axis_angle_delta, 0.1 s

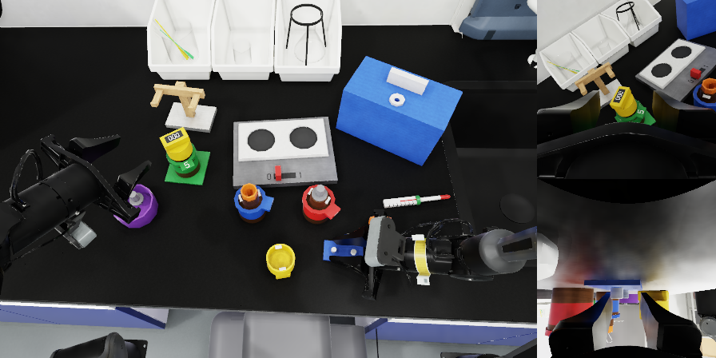R 210 -92 21, 20 84 -51, -97 23 -1, 31. L 280 252 240, 81 -39 -43, -55 -78 -32, 56. Camera -9 4 697, 48 6 -87, 4 -100 -4

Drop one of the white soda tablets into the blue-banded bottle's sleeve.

right position: 0.3 0.8 0.5; rotation: 0.84 0.28 -0.47 6.5; gripper: 3.1
left position: 0.3 0.1 -0.2; rotation: -0.66 0.65 0.36 1.2; gripper: 5.6
